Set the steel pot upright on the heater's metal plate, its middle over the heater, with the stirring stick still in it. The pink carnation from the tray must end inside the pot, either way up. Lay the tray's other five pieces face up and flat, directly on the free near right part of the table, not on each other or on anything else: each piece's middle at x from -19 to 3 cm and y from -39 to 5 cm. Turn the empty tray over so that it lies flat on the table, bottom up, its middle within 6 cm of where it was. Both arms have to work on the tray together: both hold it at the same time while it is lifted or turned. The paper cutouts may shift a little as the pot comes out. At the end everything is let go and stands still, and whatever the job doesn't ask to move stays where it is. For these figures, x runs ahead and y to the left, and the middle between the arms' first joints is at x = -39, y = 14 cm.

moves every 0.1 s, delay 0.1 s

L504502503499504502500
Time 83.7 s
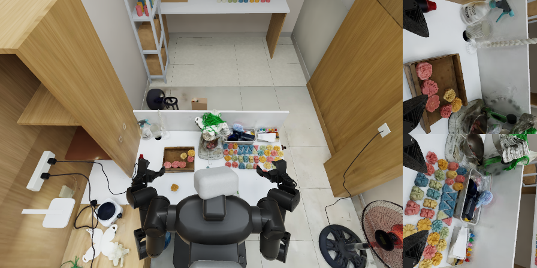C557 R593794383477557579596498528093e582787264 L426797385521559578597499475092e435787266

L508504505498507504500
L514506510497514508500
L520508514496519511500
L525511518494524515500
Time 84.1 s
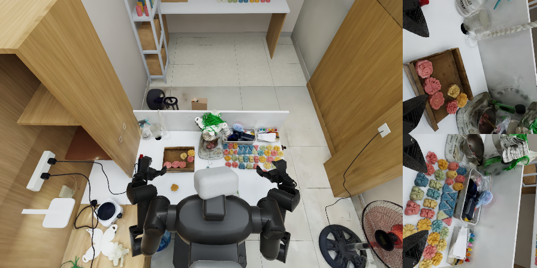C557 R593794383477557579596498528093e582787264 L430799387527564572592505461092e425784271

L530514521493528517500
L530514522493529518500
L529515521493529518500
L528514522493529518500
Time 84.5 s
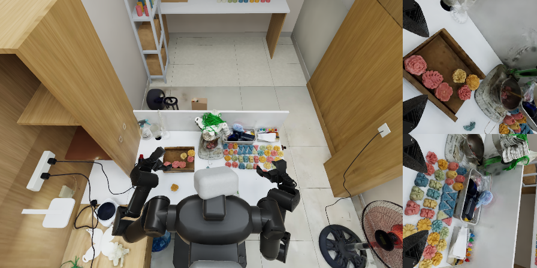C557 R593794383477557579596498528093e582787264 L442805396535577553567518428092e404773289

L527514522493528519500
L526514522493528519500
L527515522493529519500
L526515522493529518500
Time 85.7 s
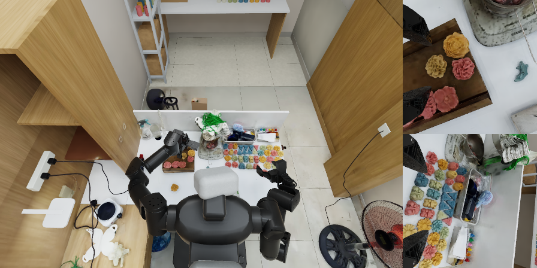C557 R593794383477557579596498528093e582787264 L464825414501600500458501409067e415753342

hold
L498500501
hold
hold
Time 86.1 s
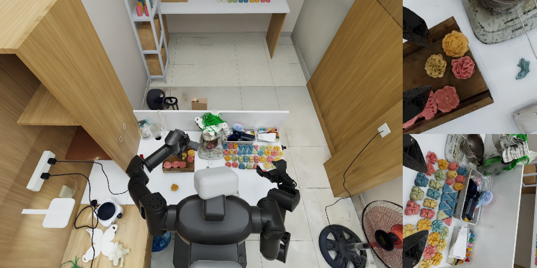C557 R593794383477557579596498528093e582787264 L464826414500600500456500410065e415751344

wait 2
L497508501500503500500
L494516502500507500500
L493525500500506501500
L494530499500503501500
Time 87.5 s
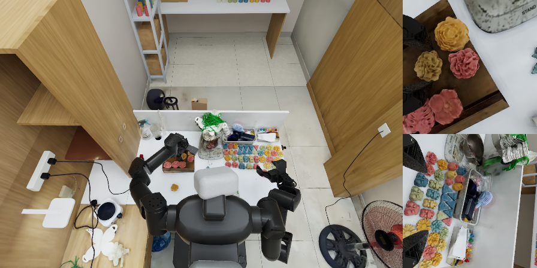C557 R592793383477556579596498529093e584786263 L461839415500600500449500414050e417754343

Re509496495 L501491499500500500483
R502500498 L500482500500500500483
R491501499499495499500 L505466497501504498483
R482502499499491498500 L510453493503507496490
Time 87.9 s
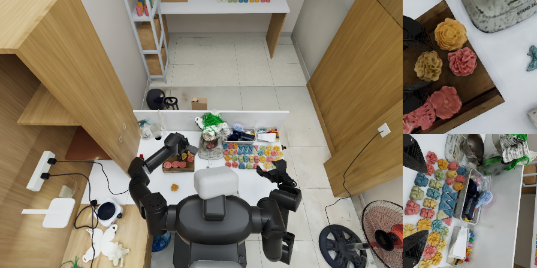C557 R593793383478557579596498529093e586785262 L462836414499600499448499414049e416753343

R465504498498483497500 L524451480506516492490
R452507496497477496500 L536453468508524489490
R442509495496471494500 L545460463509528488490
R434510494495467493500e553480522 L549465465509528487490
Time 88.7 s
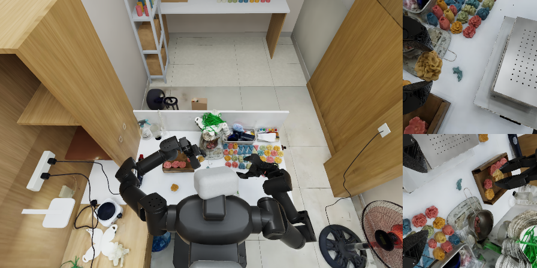C557 R549797379440570538546491588092e614774282 L499806393535593509412536470049e406748338

R454489522497472494480 L557494488507522491490e531513515
R464488523498477495485 L547495490505518492490e530511513
R477491518499485496488 L533496494503512494490
R485493512499491498493 L519498497502507497490
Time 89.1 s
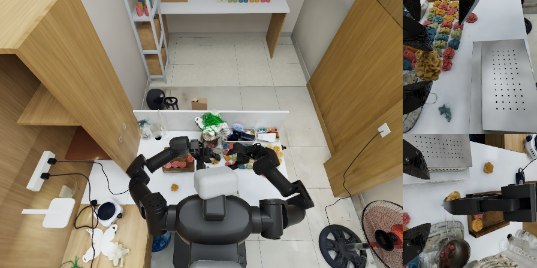C557 R531794386437577511509493599073e617766313 L521803388549587505413549501049e416752344

R493498505499497500500 L509499499501503498490
R497500503 L502500500
R499501500
hold
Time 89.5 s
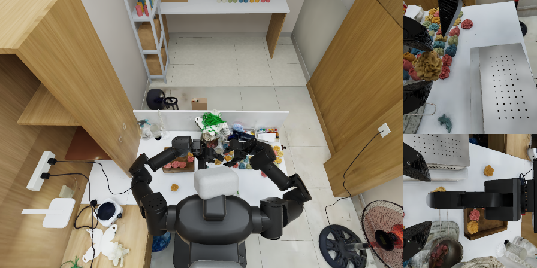C557 R529793388438578507503493600068e615763320 L525803388552586504414551506049e419752345

hold
hold
hold
hold
hold
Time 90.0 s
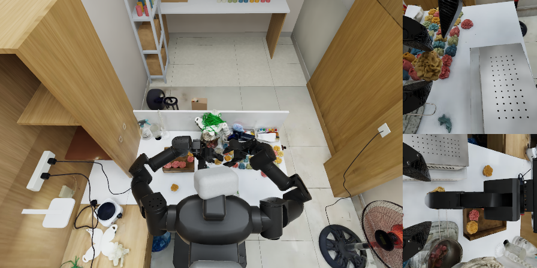C557 R528793388437577507503493600068e615763319 L525803388552586504414551506049e419752345

hold
hold
R496505500
R491511500
R484518498
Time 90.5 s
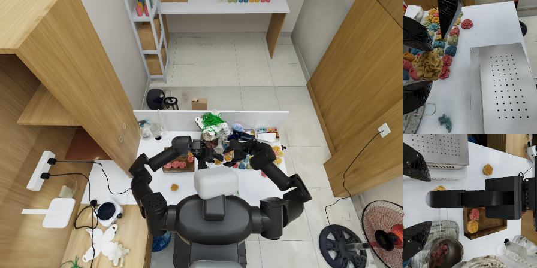C557 R528794388437577508504493600068e614764319 L525803388552586504414551506049e419752345

R480522497
R483518497
R488512497
R494506499
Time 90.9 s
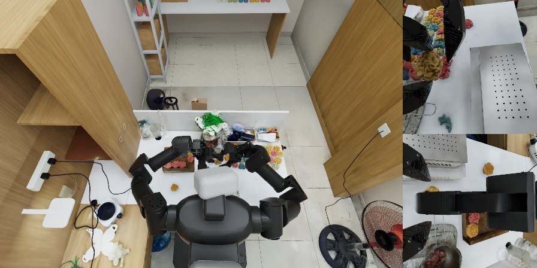C557 R522801388437577508504494600068e611767319 L525803388552586504414551506049e419752345

R496502498
R498501499500499500479
R498500499500499500479
R498500499500500500469 L500500500500500500506
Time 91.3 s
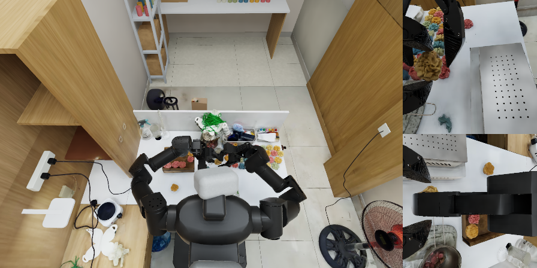C557 R521802387437577507504494600058e611767319 L525803388552586504414551506049e419752345

R498500499500500500479
R498499500501499500485 L501499500500500500514
R499499500501499500485 L501498500500500500513
R499500500500500500485 L496492499500500500510
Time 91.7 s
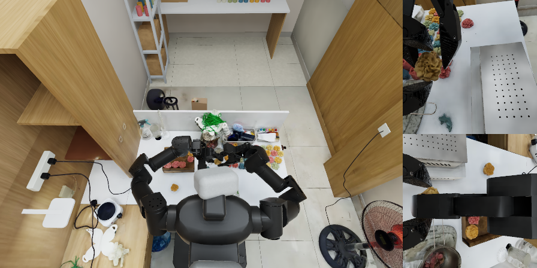C557 R521802387437577507503494600047e611768319 L525803388551586504414551506054e419752345

L492485500
R505505500500501501490 L479479504500499502500
R511511500 L469476506500498504500
R530514496501509506490 L454491513500495508500
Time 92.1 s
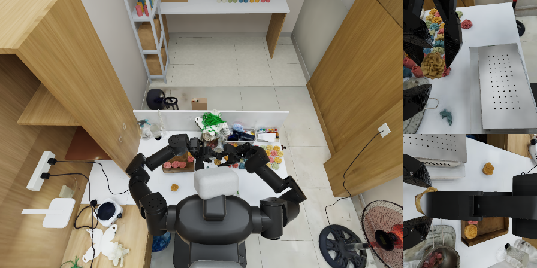C557 R521803387436577508503493600047e611768316 L519797388550587502413550505061e415749345

R543511494503516510490 L443507518499494512500
R558513488504522513490 L439518522498492514500
R564514486505524516490 L442521526498491515500
R568527482503526516490 L451529531497492516500e507501505
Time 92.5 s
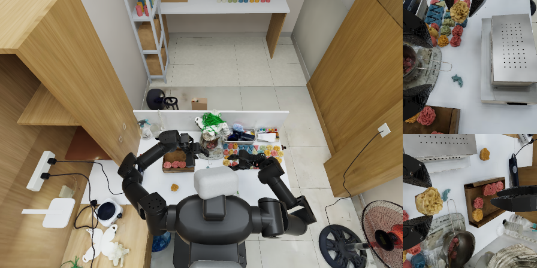C557 R538806386428563529528488595047e616771291 L496800394534594504406534495061e409744343

R566536481503527517490 L459534537497491516500e520504512
R556548478502526517490 L474538541497491514508
R548557478502525515490 L482541542497493513508
R533556482501519512490 L489535535498494511509
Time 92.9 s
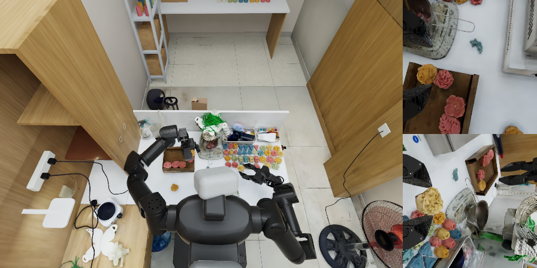C557 R562819381430542559562493578047e607774260 L480815409512599503402513482065e417745348

R524553486500513509490 L492528529498494509505
R513542494500507505490 L495518520499497506500
R505536498499503502490 L497511512499498504500
R500523501 L498504506
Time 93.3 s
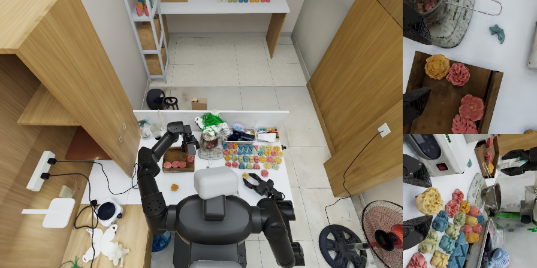C557 R571838377437534570574500567047e596778256 L477825420501600500403501476071e431744355

R500518500 L499501502
R500509500
R500503500
hold
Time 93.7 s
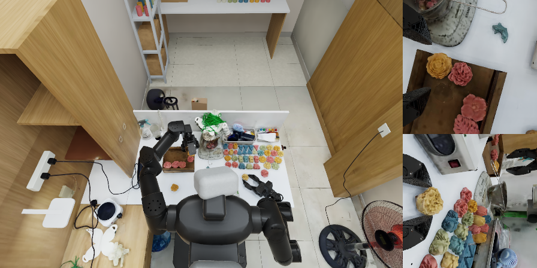C557 R571844377437534570575500567047e595781259 L476826420500600500403500475071e433743356

hold
R499499500500500500514 L500508501
R499499500500500500506 L500517502
R499499500500500500515 L500526500
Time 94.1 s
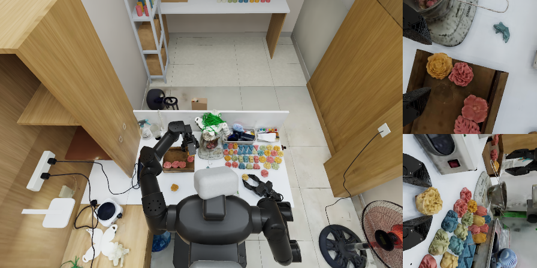C557 R571844377437534570575500567051e595781259 L476828421500600500403501476071e434744356

R500499499500500500511 L500531498
R501491498500500500509 L500526497
R502484497 L500518498
R503470496500499499500e513487484 L500509499
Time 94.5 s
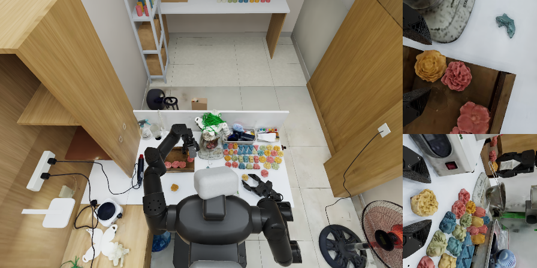C557 R570842377437534570574500567063e595779257 L476838421500600500403501476071e439745356

R503461495e516482481 L499504499
R488452498499491493500 L500502499500500500481
R474449500496483488500 L500501499500500500481
R464443505497479486500 L501501499500500500472
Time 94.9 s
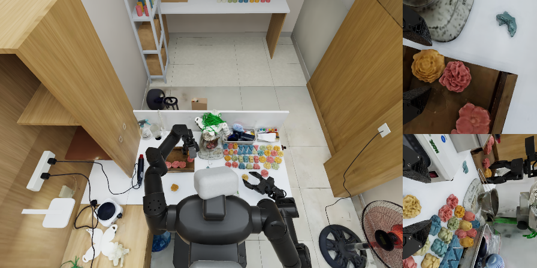C557 R567827375434540563569499573064e603773254 L476839421500600500403500476063e441746356

R460445506497478485500e539489534 L499501499500500500481
R455447510497476485500 L500492499500500500484
R453448514497476485500 L500483499500500500485
R452456520498476485506 L502467496500501498485
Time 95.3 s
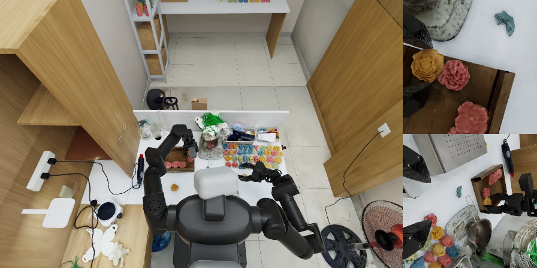C557 R551807377429560537542494591064e618768271 L476838420500600500403500476055e438746356

R452463525498476485506 L503455491501502497490
R460474525498481488509 L507452474503504492490
R467481525499485490506 L510454456503507487490
R477488518499490493505 L518459449503509485490
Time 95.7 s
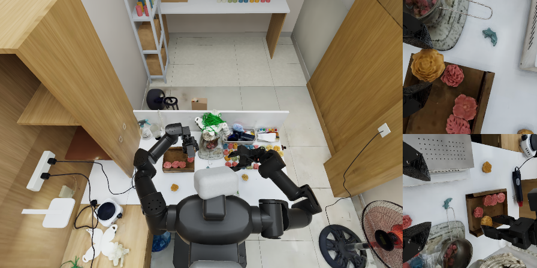C557 R534796384434574513512494599071e622762307 L479820413508600501402508480055e423745351

R486493512500494496500 L527461452504509485490
R495497506500497498500 L545471460504509484490
R498499502 L556480470503509485490
L563487477502509486490e517519501
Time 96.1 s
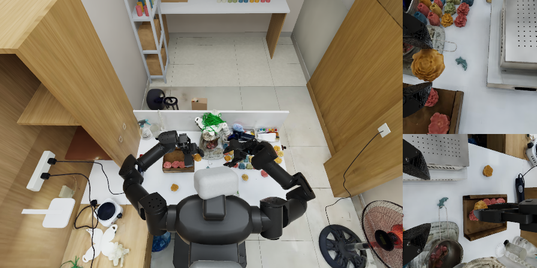C557 R528793388437577507503494600074e618759320 L493807396530595504405530492055e410748342

L566490482503508486490e525522503
L557493485502506488490
L547494487501505490490
L531495492501504494490
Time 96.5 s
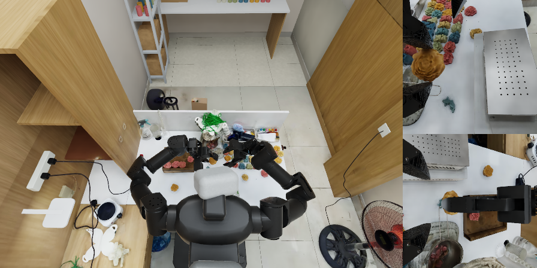C557 R528793388437577507503494600074e618759320 L518804390547588504412547503055e418754343

L519497495501502497490
L508498499
L503499499
hold
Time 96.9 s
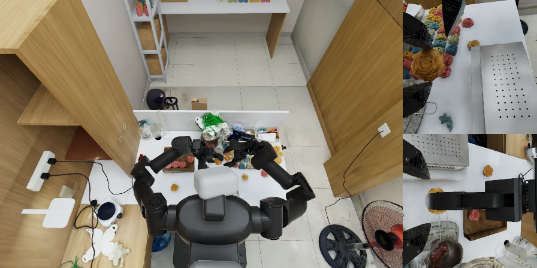C557 R528793388437577507503494600074e618759320 L525803388551586504414551506055e421756344

hold
R496505500
R491511501
R485518500
R482523500
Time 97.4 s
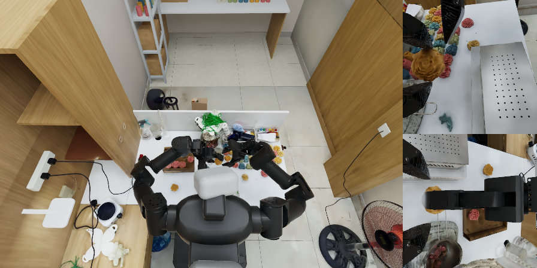C557 R527795388437577507503493600074e617760321 L525803388551586504414551506055e421756344

R486519498
R491513498
R496506500
R499503499
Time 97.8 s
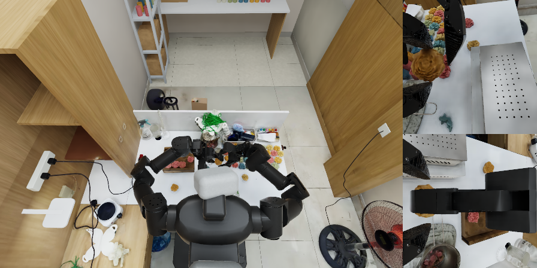C557 R521802388437577507503493600074e613764321 L525803388551586504414551506055e421756344

R500502499500500500480
R500501500500501500480
R500501500500501500470 L500500500500500500506
R500500499500500500479
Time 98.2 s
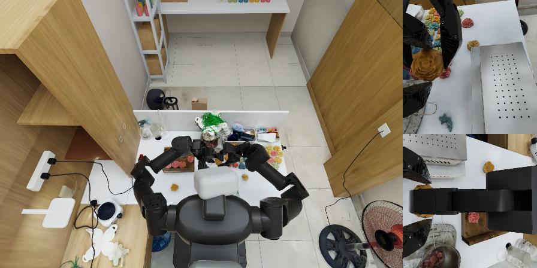C557 R521802388437577507504493600058e613764321 L525803388551586504414551506055e421756344

R500500499500500500484 L500499499500500499514
R500500500500500500484 L500499499500500499513
R500500500500500500484 L495492499500500500510
L490486501
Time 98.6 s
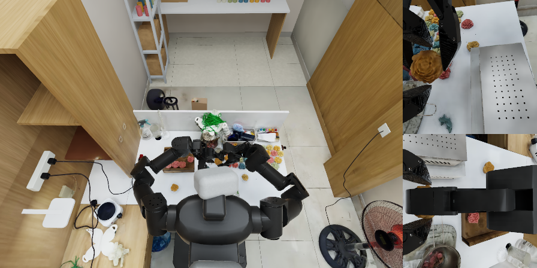C557 R521803388437577507503494600056e613764321 L525802388551586504414551506065e420756344

R506506500500501501490 L478480504500497502500
R511512500 L468476505499495503500
R529513496501509505490 L452491511497488508500
R542509493503516510490 L440508515496481512500
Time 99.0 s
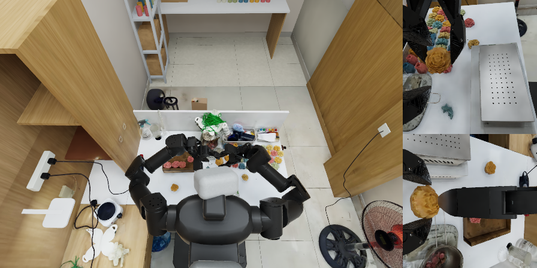C557 R524805388435575510506492600056e615765315 L515795388548588504412548500067e414752342

R557512486504521513490 L436519513494478513500
R563513484504523515490 L438522511493478514500
R568521479503523514490 L441528511494478514500
R567526477503523514490 L444534511494478514500
